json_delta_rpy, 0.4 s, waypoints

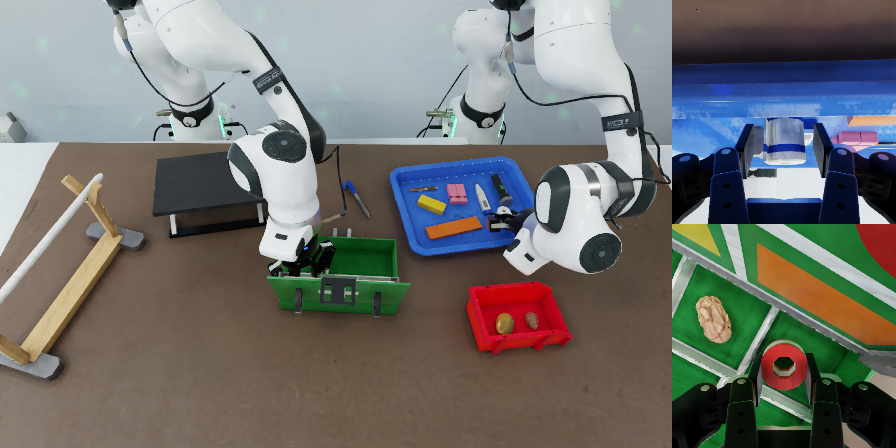R 583 -73 35, 15 7 -99, 44 -90 0, 36. L 403 379 29, -74 -7 -67, 10 -100 0, 48. Camera 1034 -25 847, -60 1 -80, 1 100 1

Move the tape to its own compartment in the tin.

{"right": {"rotation": {"roll": 0.0, "pitch": 0.1, "yaw": 0.0}, "grip": 0.54}, "left": {"position": {"x": 0.0, "y": 0.4, "z": 0.0}, "grip": 0.06}}
